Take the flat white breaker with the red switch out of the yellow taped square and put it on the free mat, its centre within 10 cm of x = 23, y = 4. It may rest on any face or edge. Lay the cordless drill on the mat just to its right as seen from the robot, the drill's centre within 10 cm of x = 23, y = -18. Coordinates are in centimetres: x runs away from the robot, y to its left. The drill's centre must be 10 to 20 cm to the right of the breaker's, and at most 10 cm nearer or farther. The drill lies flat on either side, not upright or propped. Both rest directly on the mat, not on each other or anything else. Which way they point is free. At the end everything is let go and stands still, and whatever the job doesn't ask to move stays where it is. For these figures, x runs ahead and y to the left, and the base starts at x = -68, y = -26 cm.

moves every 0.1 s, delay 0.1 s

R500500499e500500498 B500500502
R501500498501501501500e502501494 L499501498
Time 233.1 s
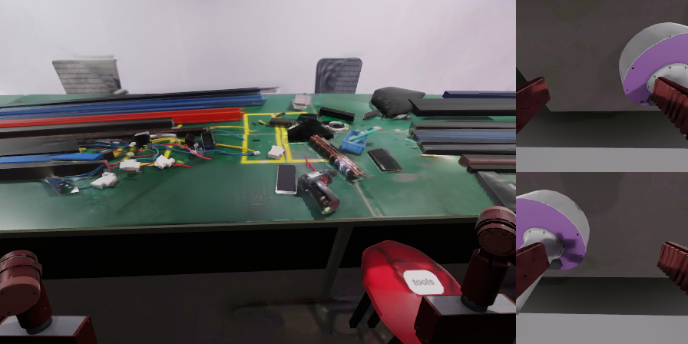C538 R599658287499595469600502504092e661620254 L396670283498595469600502500092e354636237 E500538

R502501496500502503500e503503487 L498501498
R503502493500503505500e504505481 L499501498
R505502491500504505500e506505475 L499501498
R508502489500505505500e507504471 L499501499
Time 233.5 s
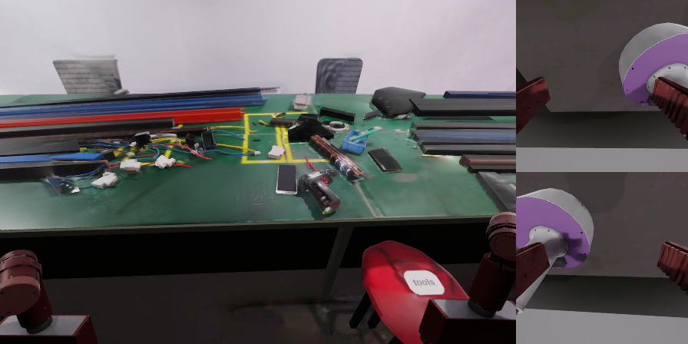C538 R600659284493594468600507500092e661621248 L396670283498595469600502500092e354636237 E500538

R510501488501506506500e508503465
R513500486501507506500e508501461 L499501498
R517499485501508506500e509499458 L499501498
R521498485501509505500e510494456
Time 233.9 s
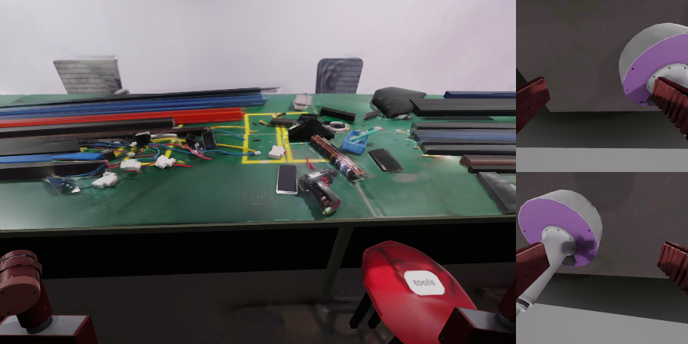C538 R605659279481593469598517491092e664622234 L396670283498595469600502500092e354636237 E500538

R526496485502509503500e511490456
R530493486503508502500e511485455
R533491486503508501500e512480457
R536488487503508499500e512475459
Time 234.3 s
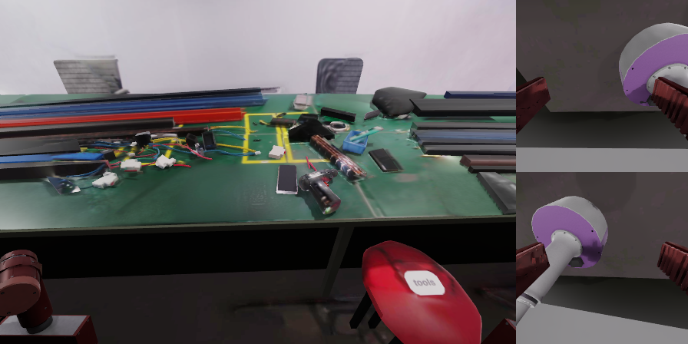C538 R616657273472593475595523478092e669617215 L396670283498595469600502500092e354636237 E500538

R539485488504507497500e512471462
R540482491504506496500e512468465
R540480493504505495500e512464471
R539478496505503494500e512462475
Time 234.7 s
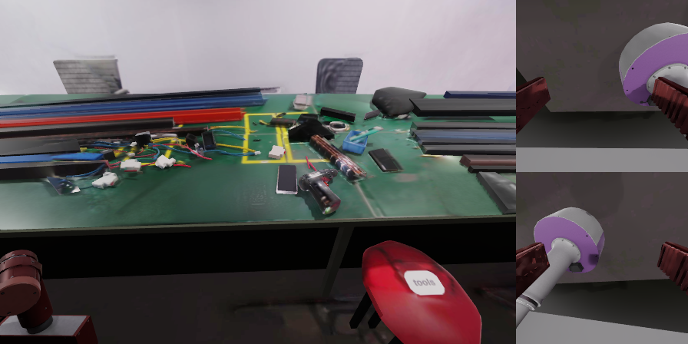C538 R632650268473595483593521470092e674605199 L396670283498595469600502500092e354636237 E500538

R537475498505501493500e511460480
R534474502505500493500e511460486
R531474505504499493500e510461492
R528474508504497492500e510462497
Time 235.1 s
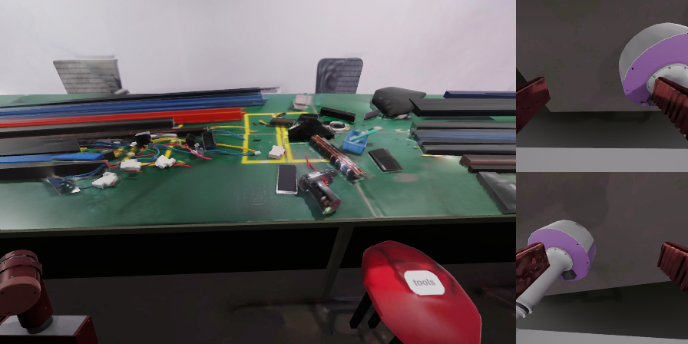C538 R648639268482598490594514469092e678589191 L397670283498595469600502500092e354636237 E500538

R523474511504496493500e509465501
R518476513504496494500e508468504
R515479514504495494500e507472506
R511481514503495494500e506475508
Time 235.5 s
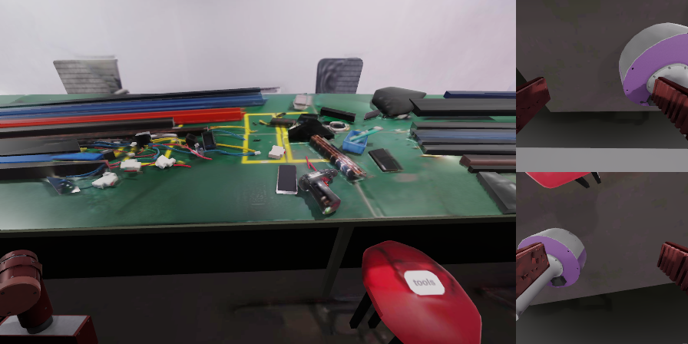C538 R658629272491600495596507474092e682575191 L396670283498595469600502500092e354636237 E500538

R508483514502495495500e505479510
R505487513502495496500e504483509
R503490512502496497500e503487507
R502492509502497498500e502491505
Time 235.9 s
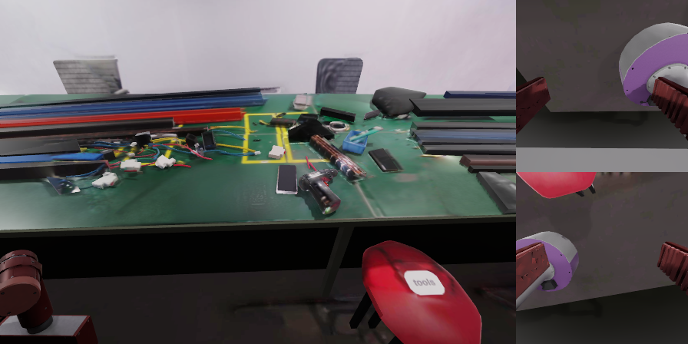C538 R662622277498600498598502480092e684567194 L396670283498595469600502500092e354636237 E500538

R500495506e501495503
R499498503e501498502
R499499502
R499499502
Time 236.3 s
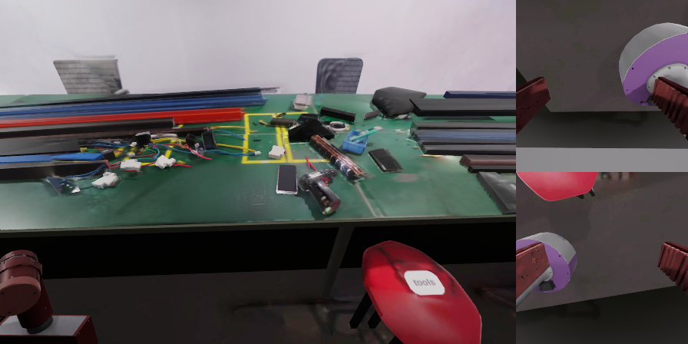C538 R662621279499600499598501481092e684564195 L396670283498595469600502500092e354636237 E500538

R499499502
R500499502
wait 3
B504502504
B509504508
B514506511
B517507513
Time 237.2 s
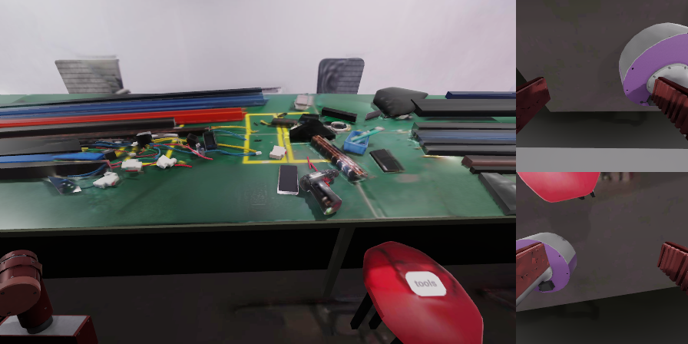C538 R661621280499600499598501482092e684564196 L396670283499595469600502500092e354636237 E500538

B518508514
B518509515
B518509515
B518509515
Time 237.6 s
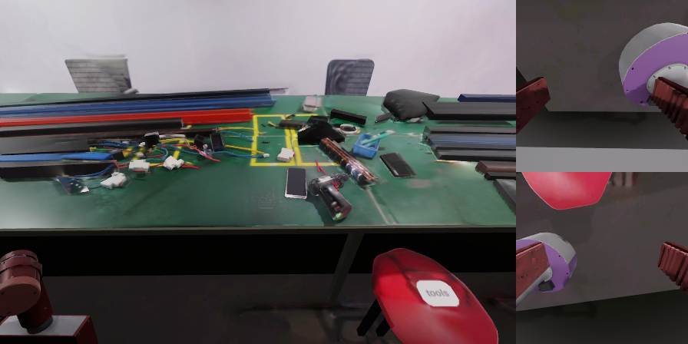C538 R661620280499600499598501481092e683563195 L396669285498595469600502499092e353635240 E500538

B519509515
B519508515
B519508514
B518508514
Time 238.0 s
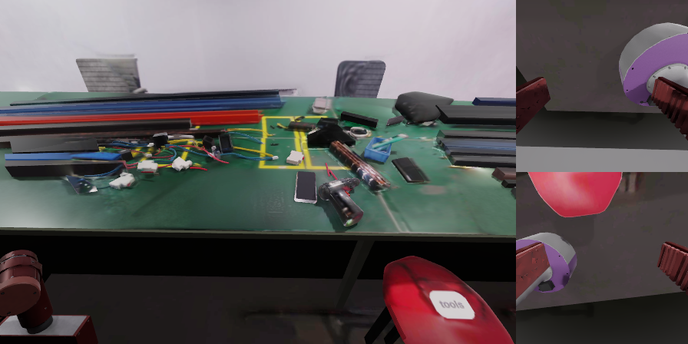C538 R657619278499600499598501480092e678563193 L392669286498595469600502498092e349634241 E500538

B518509514
B518509515
B518509515
B519509515
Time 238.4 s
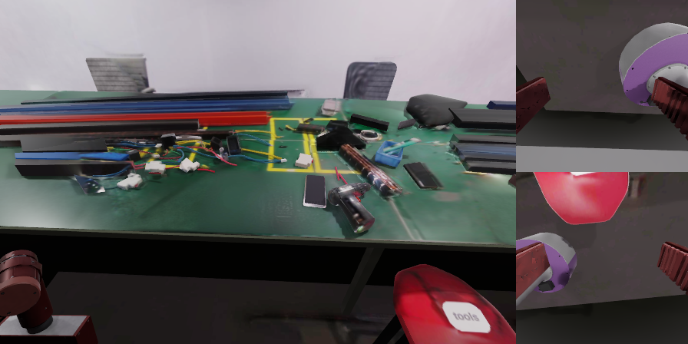C537 R664621281499600499598501482092e686564197 L399670285498595469600502500092e356636239 E500538

B519508515
B519508515
B518508515
B518509515
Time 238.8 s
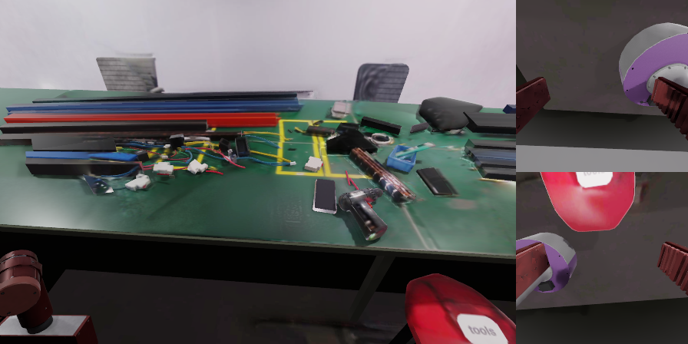C539 R660621280499600499598501482092e682565196 L394670284498595469600502500092e351636238 E500538

B518509515
B518509514
B519508514
B519508515
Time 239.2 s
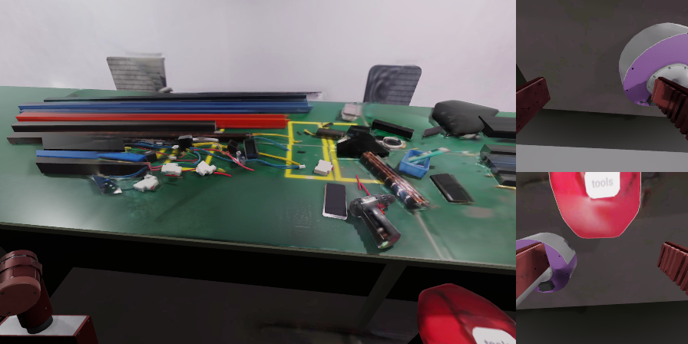C538 R661624279499600499598501482092e684567195 L396673282499595469600502500092e353639236 E500538

B519508515
B519508515
B518509515
B518509515
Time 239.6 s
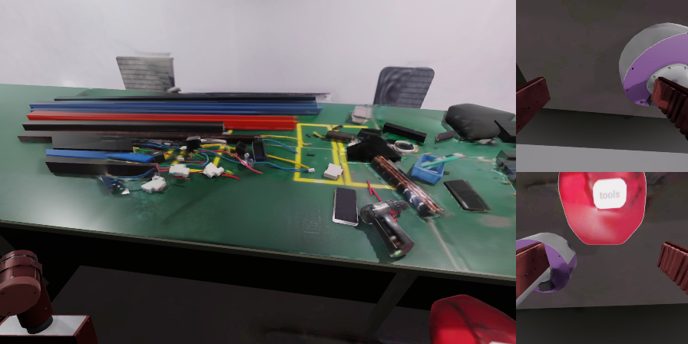C538 R663616284499600499598501483092e686560200 L397665285499595469600502501092e355631239 E500538

B518509514
B519508514
B519508515
B519508515
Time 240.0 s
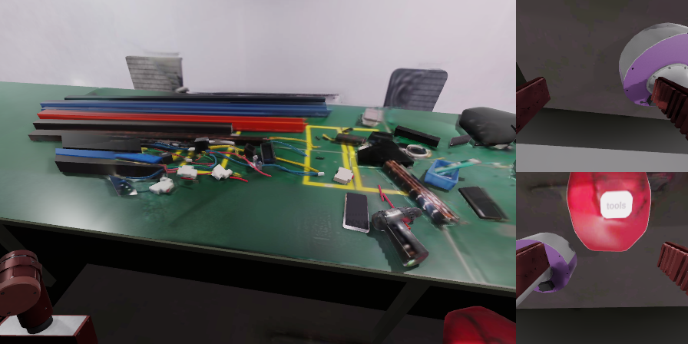C538 R662622283499600499598501482092e685565199 L397671286498595469600502500092e354637241 E500538

B519508515
B518508515
B518508515
B518508515
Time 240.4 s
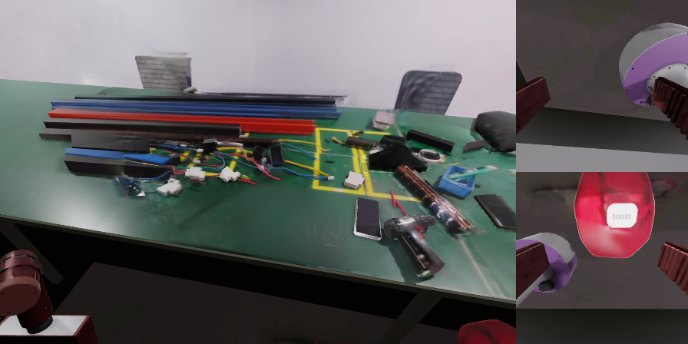C538 R660618280499600499598501481092e682562195 L395668285498595469600502499092e352633240 E500538

B519509515
B519509514
B519509514
B519508514
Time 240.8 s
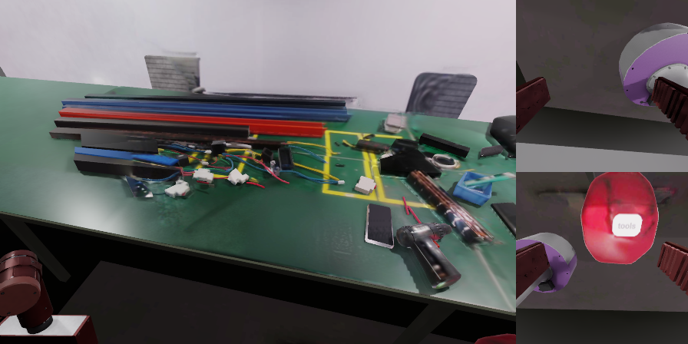C538 R661616281499600499598501482092e683560197 L395666284498595469600502500092e353631238 E500538

B519508515
B519508515
B519508515
B518508515
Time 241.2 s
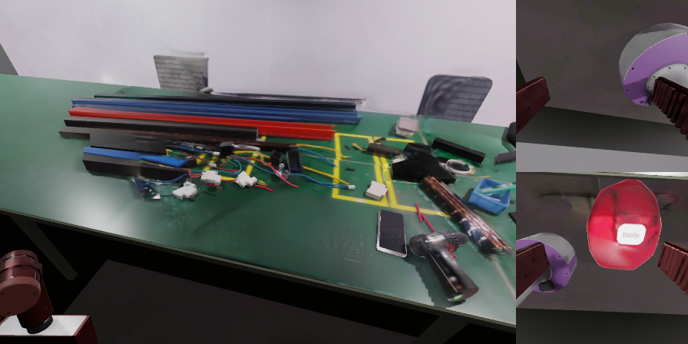C538 R662622283499600499598501482092e685565199 L396671285499595469600502501092e354637239 E500538

B518508515
B518508515
B519508514
B519508514
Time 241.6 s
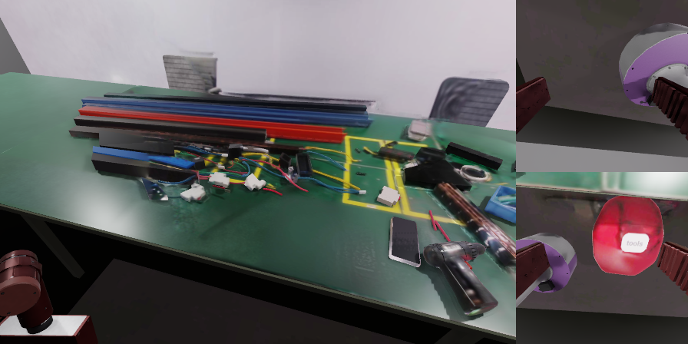C538 R656620277499600499598501481092e678563193 L390669282498595469600502499092e348635237 E500538

B519509515
B519509515
B519509515
B519508515
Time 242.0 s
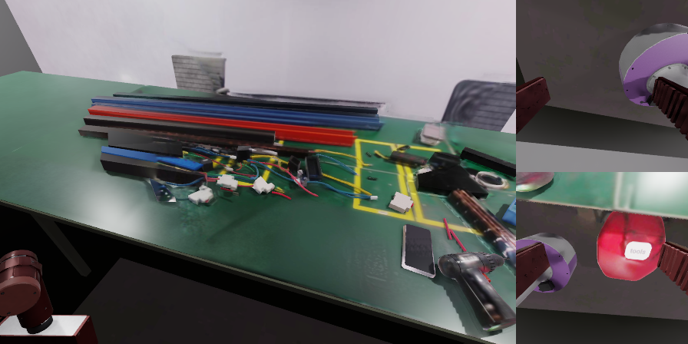C537 R662619281499600499598501481092e685562197 L397668286498595469600502500092e354634240 E500538

B519508515
B519508515
B518508514
B518508514
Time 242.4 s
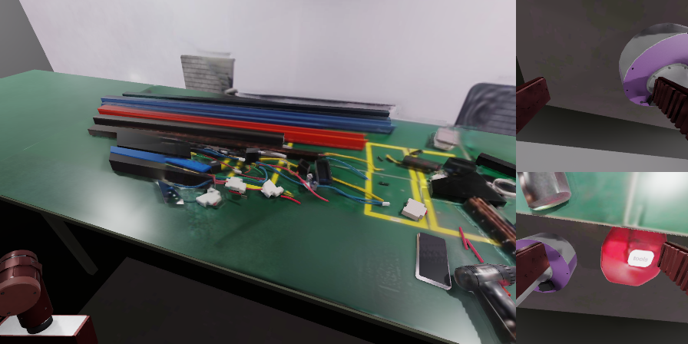C538 R661621280499600499598501482092e684565196 L396670284498595469600502500092e353636238 E500538

B518508515
B519508515
B519508515
B519508515
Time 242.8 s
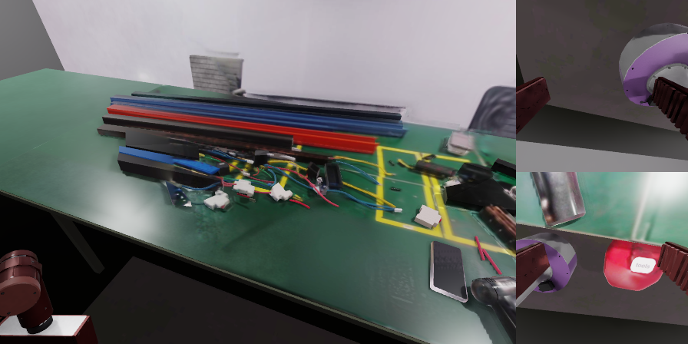C539 R661621279499600499598501482092e684564195 L396670284498595469600502500092e353636238 E500538

B519508514
B519508514
B519508515
B519508515
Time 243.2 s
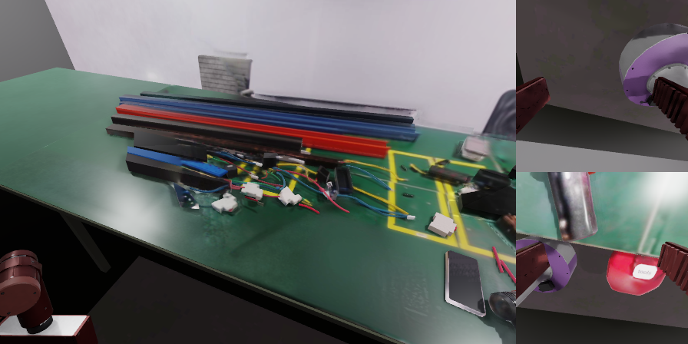C538 R660616283499600499598501482092e683560199 L395665286498595469600502500092e352631241 E500538

B519508515
B519508515
B519508515
B519508514
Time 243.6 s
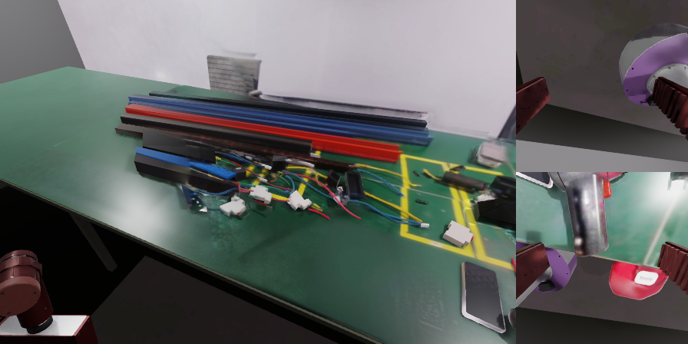C539 R664623279499600499598501481092e685566194 L398672285498595469600502499092e355637240 E500538

B514506510
B509504506
B505502503
hold
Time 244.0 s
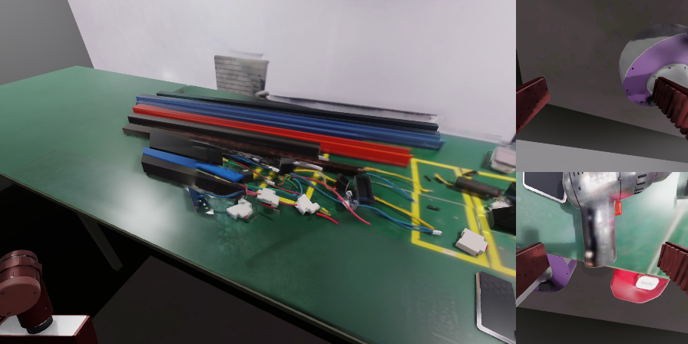C538 R662623279499600499598501482092e685567195 L397672282498595469600502500092e355638236 E500538

hold
hold
hold
E229540
E229540
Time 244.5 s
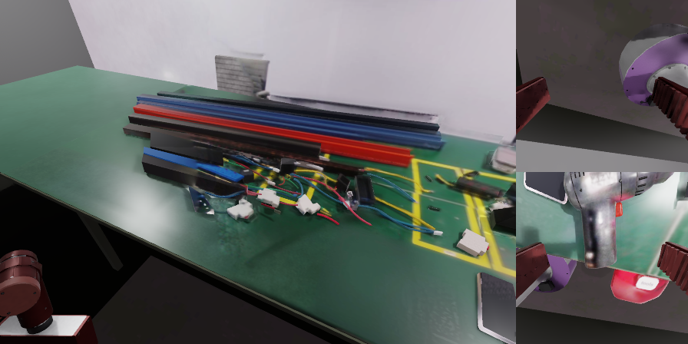C538 R663623279499600499598501482092e685567195 L397672282498595469600502500092e355638236 E488540

E277513
E347501
E418501
E479501
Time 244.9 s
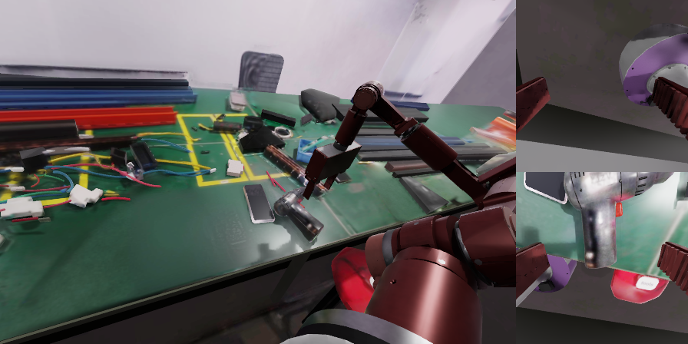C538 R576620386500600499579501561092e654563347 L397669191522595478567502575092e403635128 E449546

hold
hold
R498510501
R496519501500499500500
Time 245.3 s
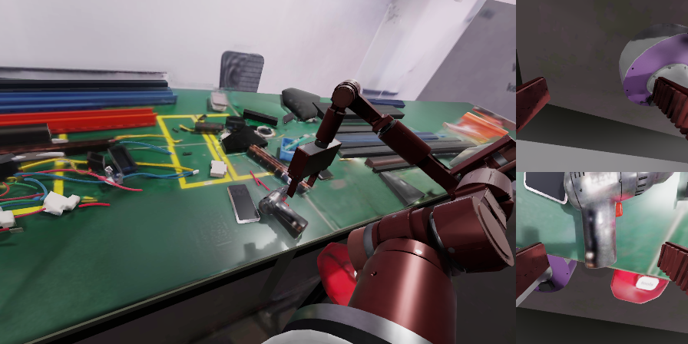C536 R558619393500600499573501569092e640561362 L400667181524595480559502581092e411633119 E446546

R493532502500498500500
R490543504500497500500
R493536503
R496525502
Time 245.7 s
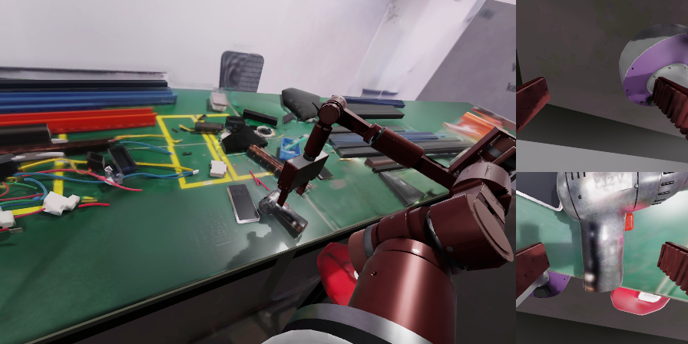C536 R555633395499600499570501571092e639559363 L400667181524595480559502581092e411633119 E446546

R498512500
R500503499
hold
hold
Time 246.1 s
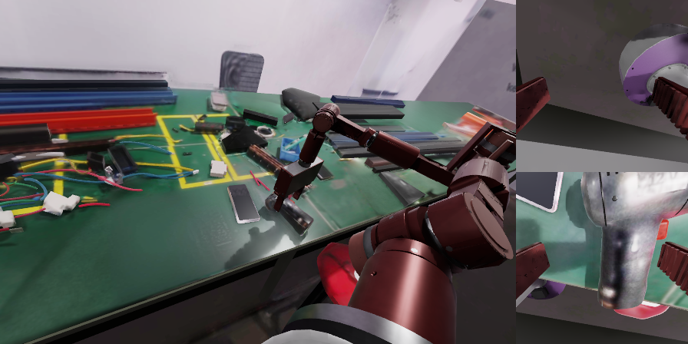C536 R554637395499600499570501571092e638558364 L400667181524595480559502581092e411633119 E446546

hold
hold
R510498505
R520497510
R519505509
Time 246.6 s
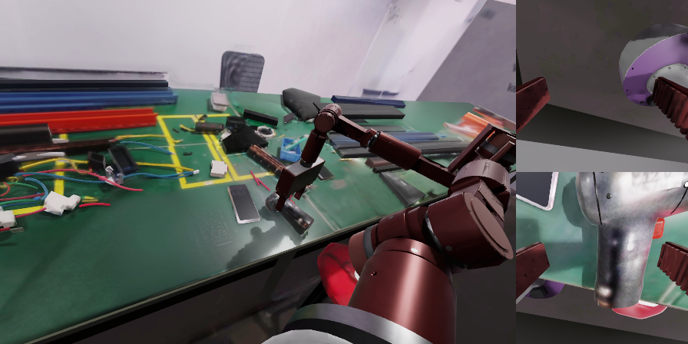C536 R557637396500600499570501572092e639558363 L400667181524595480559502581092e411633119 E446546

R514513507
R507515503
R502515500
R500515500
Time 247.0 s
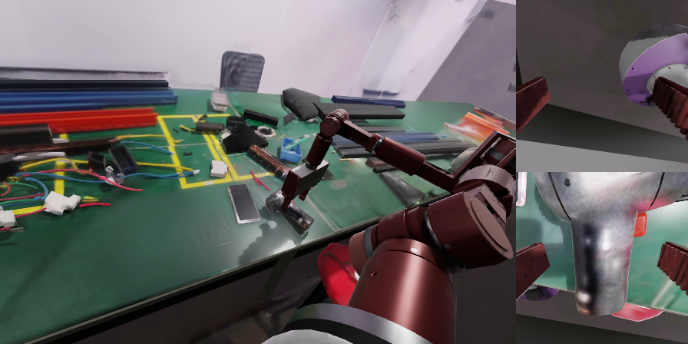C536 R561642399499600500570501571092e642560359 L400667181524595480559502581092e411633119 E446546

R500515500
R501515500
R501515500
R500514500
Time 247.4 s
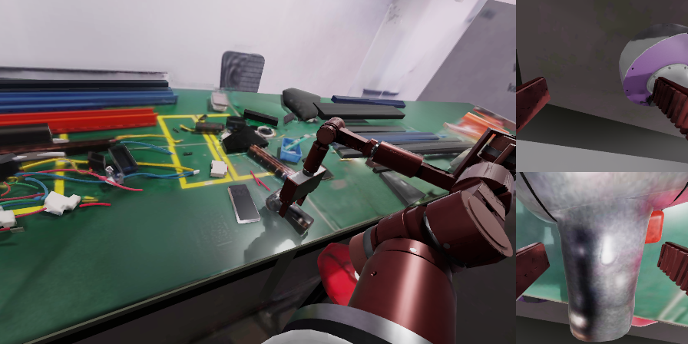C536 R561648399499600500570501571092e642558360 L400667181524595480559502581092e411633119 E446546

R500514500
R501508500
hold
hold
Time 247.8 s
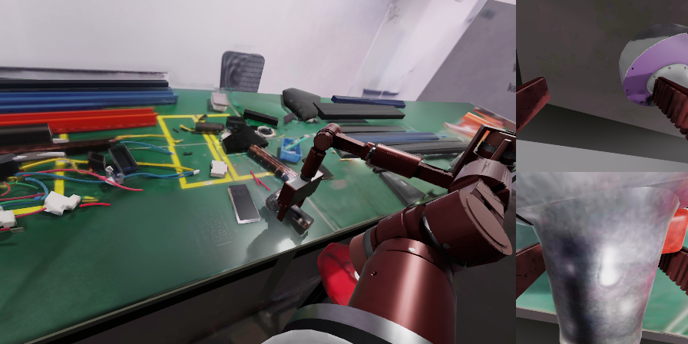C536 R561653399499600499570501571092e641557361 L400667181524595480559502581092e411633119 E446546

hold
R500500500500500499460
R500500500500500499460
R500500500500500500460
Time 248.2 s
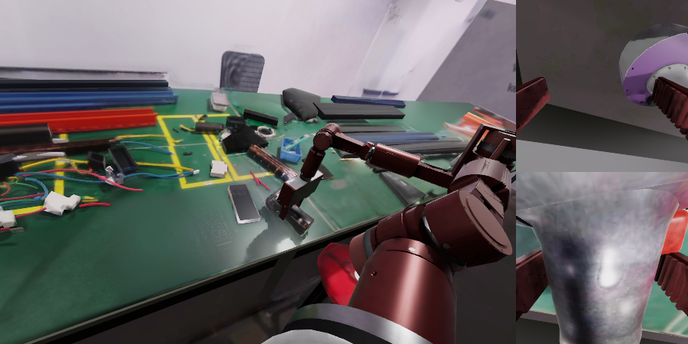C536 R561653399500600500570501571063e641557361 L400667181524595480559502581092e411633119 E446546

R500500500500500500460
R500499500500500500460
R500500500500500500460
R500486500
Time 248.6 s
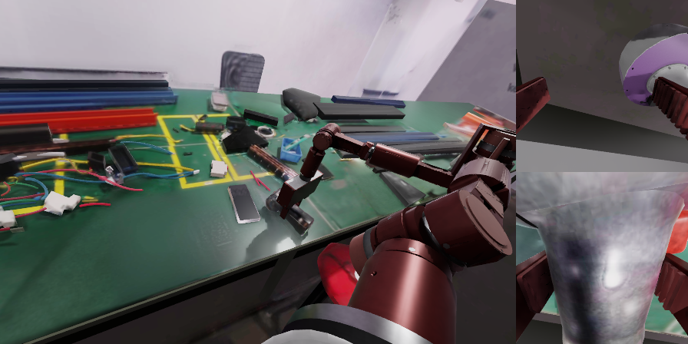C536 R561653399500600499570501571057e641557361 L400667181524595480559502581092e411633119 E446546

R500472500
R498468501
R498468501
R499482501
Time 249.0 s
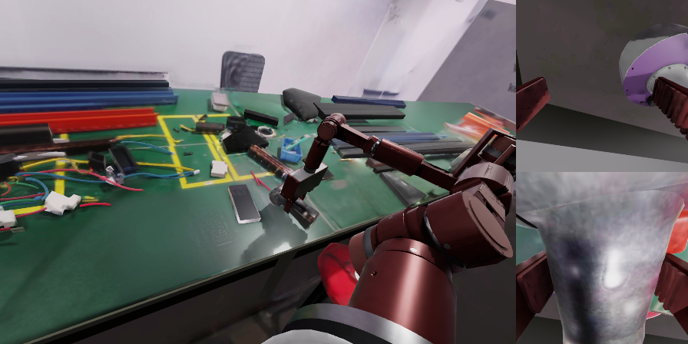C536 R562641399501600499570500571057e642559360 L400667181524595480559502581092e411633119 E446546

R500495501
hold
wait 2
R489500496
R479500492
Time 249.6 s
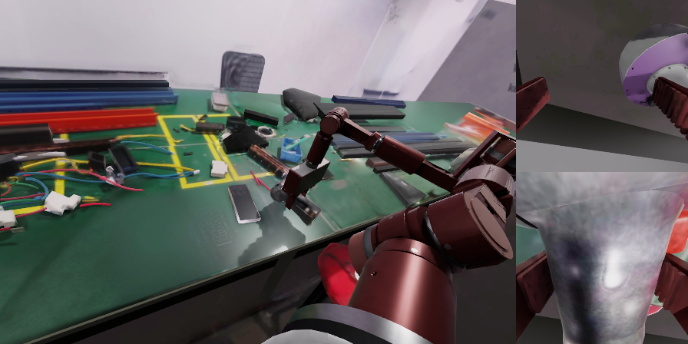C536 R561640398501600499571500571057e641559361 L400667181524595480559502581092e411633120 E446546

R464499486
R452499482
R447499480
R446499479
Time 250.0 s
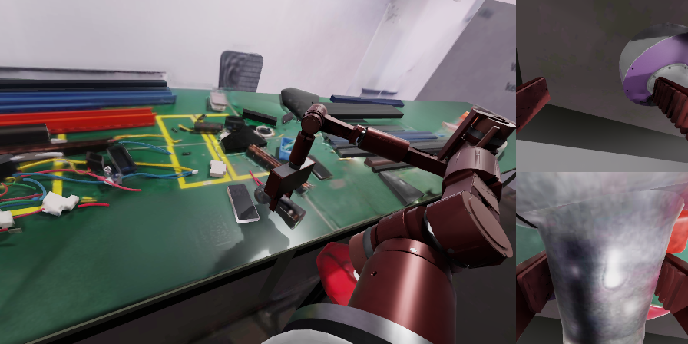C536 R545639392501600499571500570057e630553371 L400667181524595480559502581092e411633119 E446546

R446499479
R446499479
R445499478501499500490
R446500478
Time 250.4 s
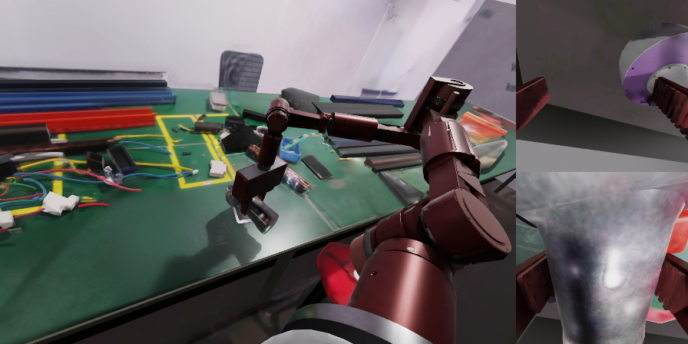C536 R522639382501600500571500570057e608544385 L400667181524595480559502581092e411633119 E446546

R446499478
R445499478
R445499478e437488510
R446500478e438491506
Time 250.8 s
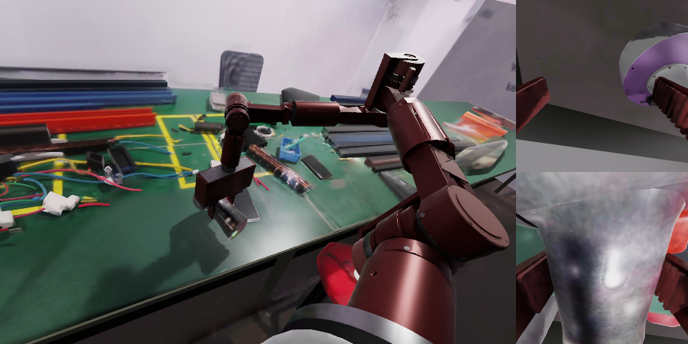C536 R498639373501600500571499571057e582540393 L400667181524595480559502581092e412633119 E446546

R446499478
R445499477
R449505479
R453511480
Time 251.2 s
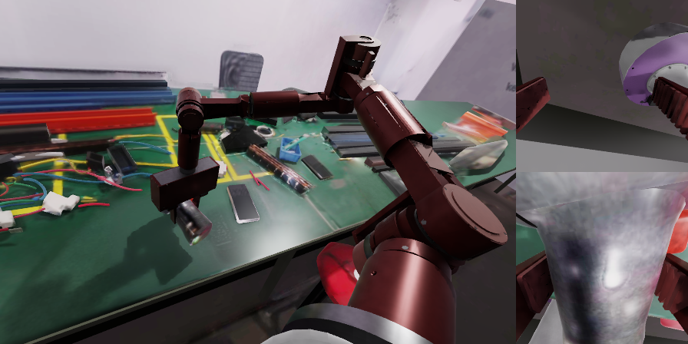C536 R475639364500600500571499571057e556538394 L400667180525595480559502581092e412633119 E446546

R469518487
R483522492
R494522497
R499520499
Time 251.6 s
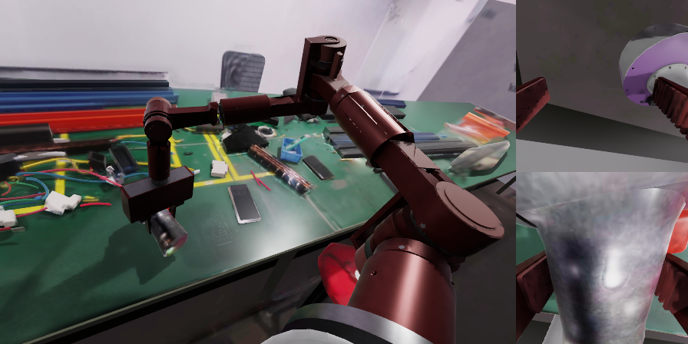C536 R463648359500600500570499571057e541543391 L400667180525595480559502581092e412633119 E446546

R500514500
R500509500
R500504500
hold
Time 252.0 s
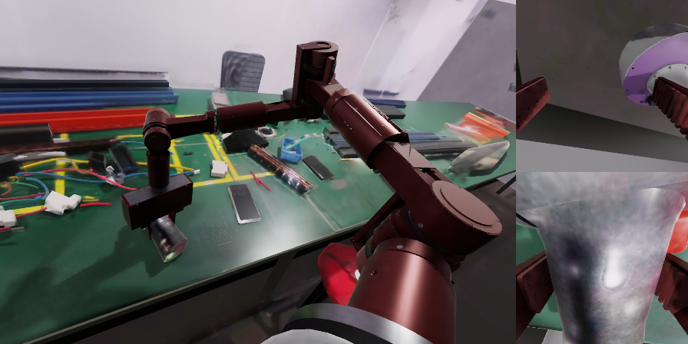C536 R463652359501600501570499571057e540545391 L400667180525595480559502581092e412633119 E446546

hold
hold
R500500500500500501536
R500500500500500501536
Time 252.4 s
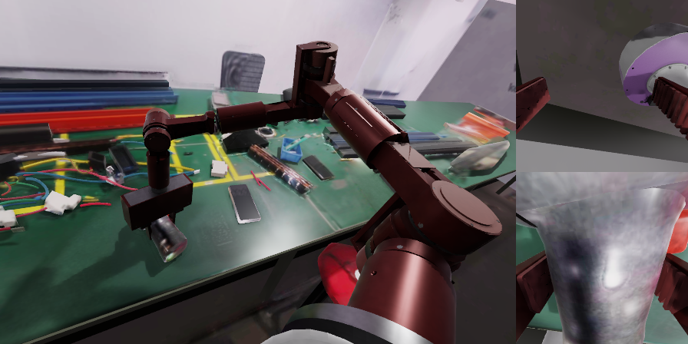C536 R463652359501600501570499571062e540545391 L400667180525595480559502581092e412633119 E446546

R501499501500500500525
R501500501
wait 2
R501489500
R501479500
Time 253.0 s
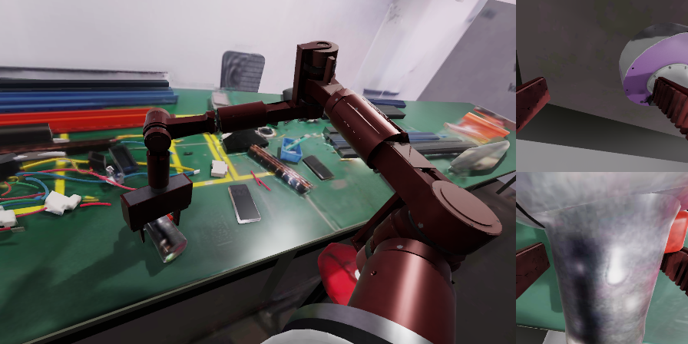C536 R462650359500600501570500571092e541543391 L400667180525595480559502581092e412633119 E446546

R500462501
R501449502
R505454514
R509463526500502501500
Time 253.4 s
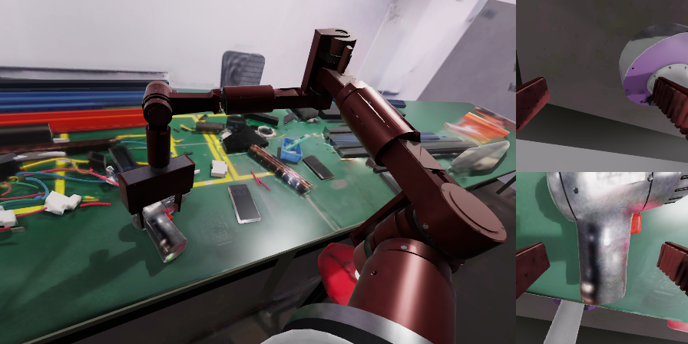C536 R463632360499600500570501572092e546537392 L400667180525595480559502581092e412633119 E446546

R515482541500507500500
R519498552500511500500
R521505554500513500500
R521507554500514500500
